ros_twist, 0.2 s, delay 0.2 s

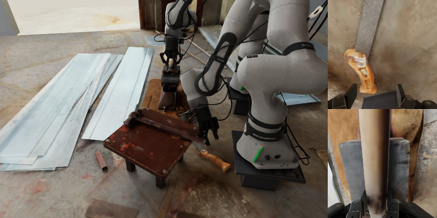R 419 -276 230, 0 24 -97, -100 -2 0, 33. L 154 125 70, -43 39 -82, -59 -80 -7, 67. Camera 240 900 829, 15 -78 -60, -98 -18 -1

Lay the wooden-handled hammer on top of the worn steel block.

right_twist: {linear: {x: -0.003, y: -0.007, z: 0.015}, angular: {x: 0.02, y: 0.00, z: -0.01}}
right_gripper: {position: 0.055}
left_twist: {linear: {x: 0.014, y: 0.057, z: -0.042}, angular: {x: 0.00, y: 0.00, z: 0.00}}
left_gripper: {position: 0.066}
